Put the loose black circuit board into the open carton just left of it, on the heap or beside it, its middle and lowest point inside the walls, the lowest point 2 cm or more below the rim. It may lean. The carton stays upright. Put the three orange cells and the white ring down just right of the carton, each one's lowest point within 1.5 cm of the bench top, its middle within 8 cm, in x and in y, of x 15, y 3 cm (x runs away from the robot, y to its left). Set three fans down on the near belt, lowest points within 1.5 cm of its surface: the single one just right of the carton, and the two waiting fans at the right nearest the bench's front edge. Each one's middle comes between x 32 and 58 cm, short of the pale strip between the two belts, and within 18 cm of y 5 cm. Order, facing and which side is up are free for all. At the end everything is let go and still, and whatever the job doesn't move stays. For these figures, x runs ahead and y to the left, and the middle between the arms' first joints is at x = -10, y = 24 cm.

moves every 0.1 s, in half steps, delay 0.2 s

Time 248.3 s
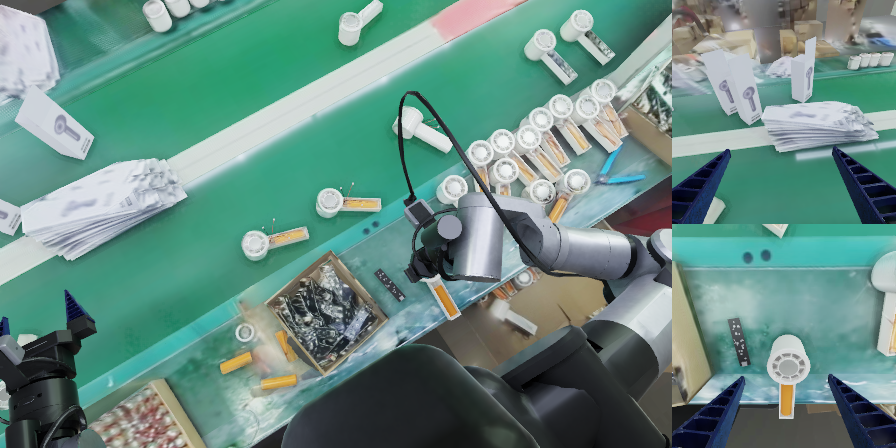C575 R549731291492599512584500554084e614661273 L372698268457528586590506543104e438687154

R501504494e501478516
hold
hold
hold
hold
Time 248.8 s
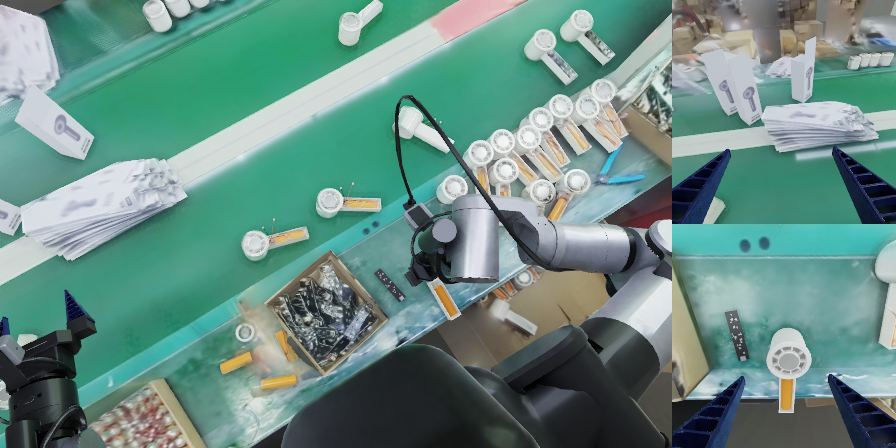C575 R550731290494599510584500554084e614660273 L372698268457528586590506543104e438687154

R504526500503506504500
R507550499506510505500
R511562492502508501500
R505564494500506500500
R504550497
R504536493
R501518498500500500460
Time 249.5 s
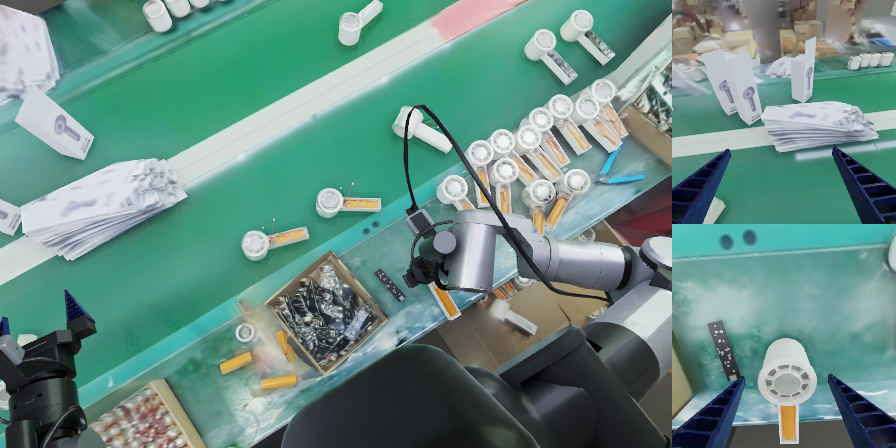C575 R551746290492599514588500548084e615664268 L372698268457528586590506543104e438687154

R502506496500500500460
R501502498500500500460
R499502497500500500460
R501500498500500500460
R501500498500500500460
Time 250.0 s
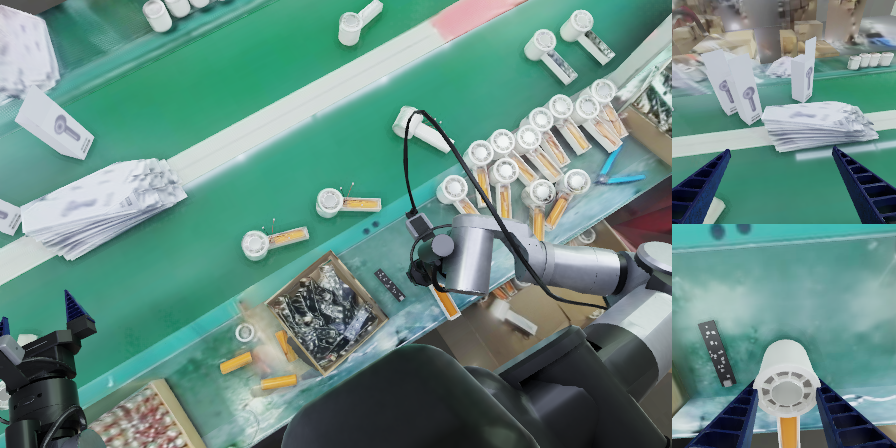C575 R551747290492599514588500548052e615665268 L372698268457528586590506543104e438687154

R497476501499498502490
R495450504
R488432523502492501490
R478426534502484501490
R472428544504482502490
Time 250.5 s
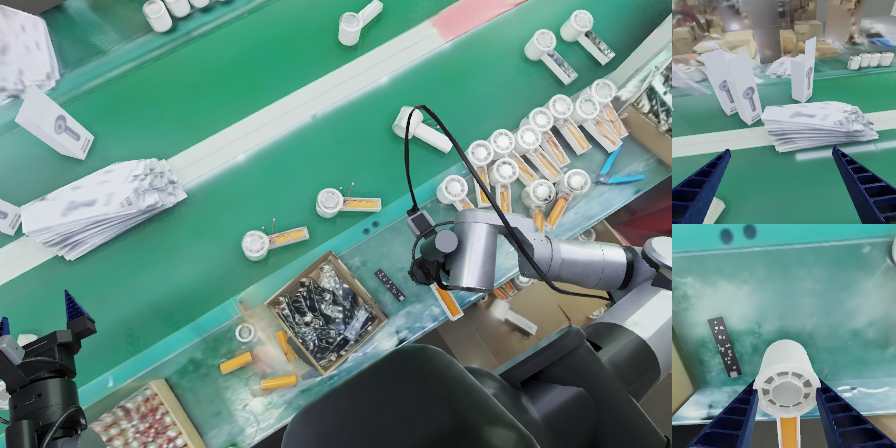C575 R549737291491599512586501552052e615661272 L372698268457528586590506543104e438687154

R470432548504482502490
R483460532504490500490
R496486516e499486511
Re503490504
hold
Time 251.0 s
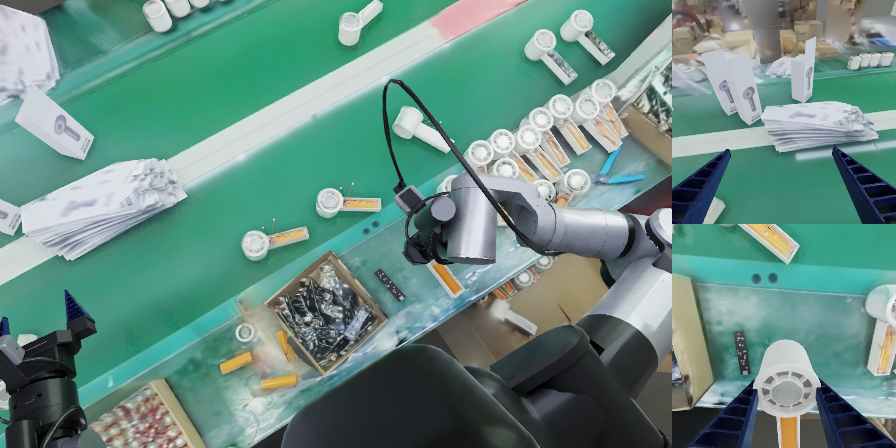C575 R545727298490599513580500560052e612657279 L372698268457528586590506543104e438687154

hold
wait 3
R483500523500496500490
R470500545500492500490
R462500559500492500490
R462500559498490499490
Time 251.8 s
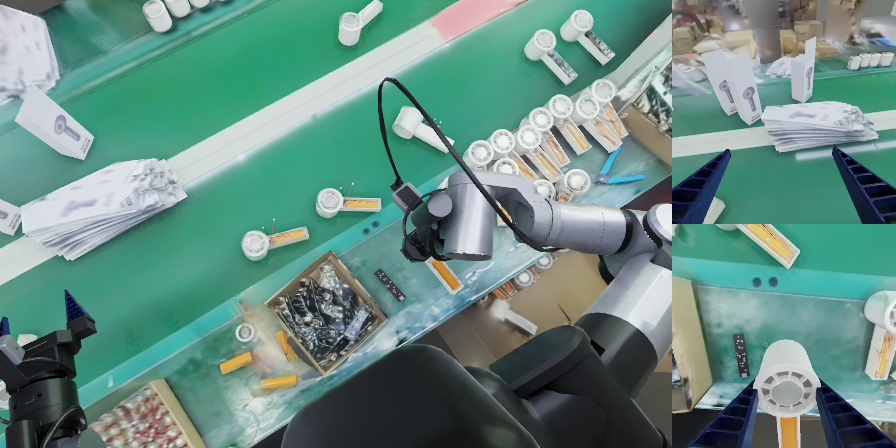C575 R541727304489599513578501563052e608656283 L372698268457528586590506543104e438687154

R461500561498490499490e455494539
R461500561500492500490e454490537
R463500562501492498490
R460502558500490500490
R462500559500490500490
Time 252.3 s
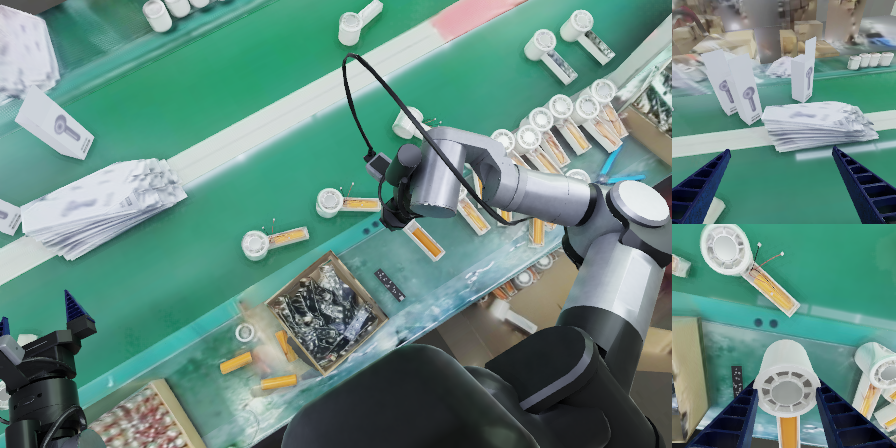C575 R531727319488599511571501570052e595657291 L372698268457528586590506543104e438687154

R461500561500492500490
R459500560498492499490
R461500561499490497490e440486527
R463500562501492498490e440482525
R461500561500492500490
